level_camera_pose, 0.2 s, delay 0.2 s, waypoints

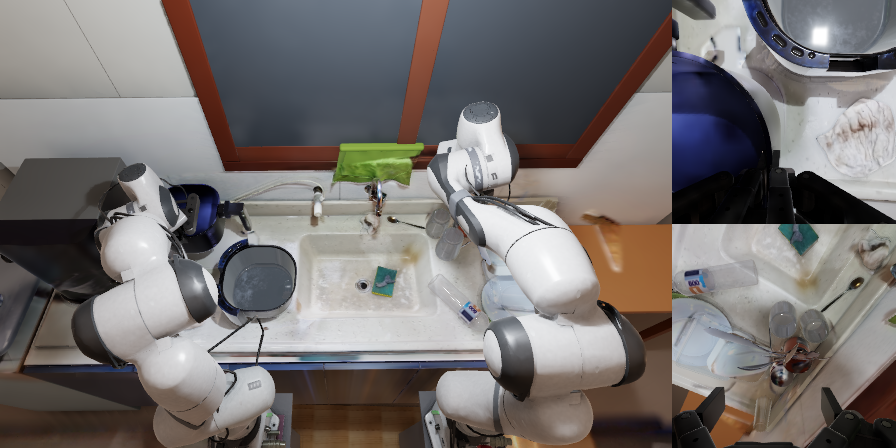R 375 881 668, 23 96 14, -51 0 86, 88. L -492 1068 628, 2 100 4, 3 4 -100, 6. Camera 1277, 0 84 54, 100 0 0
R594720417523596514449500586088 L377767407502600504503504400006

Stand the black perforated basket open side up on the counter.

R594720417522597513449500586088 L378782407505600505504505400000
